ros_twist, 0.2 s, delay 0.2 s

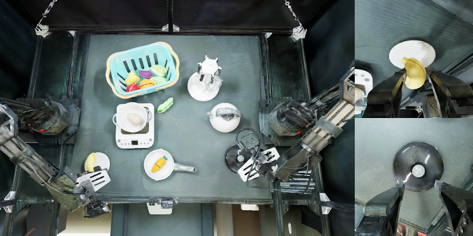R -162 -292 76, 20 12 -97, 50 -86 0, 50. L -200 282 59, 33 15 -93, -41 91 0, 30. Camera -197 -25 908, 23 -1 -97, 0 -100 1

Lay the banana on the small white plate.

right_twist: {linear: {x: 0.000, y: 0.000, z: 0.000}, angular: {x: 0.00, y: 0.00, z: 0.00}}
right_gripper: {position: 0.050}
left_twist: {linear: {x: -0.007, y: -0.004, z: -0.029}, angular: {x: 0.00, y: 0.00, z: 0.00}}
left_gripper: {position: 0.000}
